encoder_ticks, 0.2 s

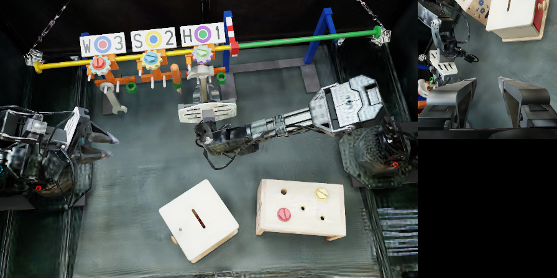R joints 1 32 -5 -72 79 -62, 190 21 160, 93 6 -36, 5 -100 -3, 14. L joints -6 -62 53 1 48 52, -11 245 249, -7 -78 -63, -54 56 -63, 29. Camera -309 23 1003, 37 -1 -93, -6 -100 -2
2060,2411,1996,1232,2943,1340,14,1985,1343,2652,2062,2592,2644,29

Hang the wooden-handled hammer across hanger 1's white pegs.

2052,2396,2002,1215,2939,1348,0,1984,1343,2648,2061,2590,2647,29
